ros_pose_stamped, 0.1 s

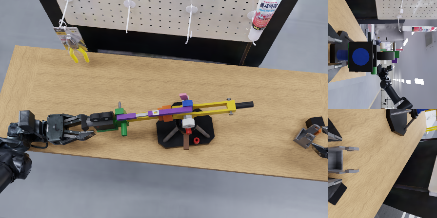R 466 -451 191, 47 73 -50, 84 -54 0, 59. L 415 243 231, 18 -98 5, -98 -18 -1, 32. Camera 136 -7 1164, 36 4 -93, 11 -99 0
right_pose: {position: {x: 0.4660, y: -0.4508, z: 0.1906}, orientation: {x: -0.758, y: -0.416, z: -0.440, w: 0.243}}
right_gripper: {position: 0.0593}
left_pose: {position: {x: 0.4150, y: 0.2432, z: 0.2307}, orientation: {x: 0.527, y: -0.443, z: 0.558, w: 0.462}}
left_gripper: {position: 0.0324}

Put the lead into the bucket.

right_pose: {position: {x: 0.4736, y: -0.4386, z: 0.1818}, orientation: {x: -0.759, y: -0.416, z: -0.438, w: 0.242}}
right_gripper: {position: 0.0609}
left_gripper: {position: 0.0327}
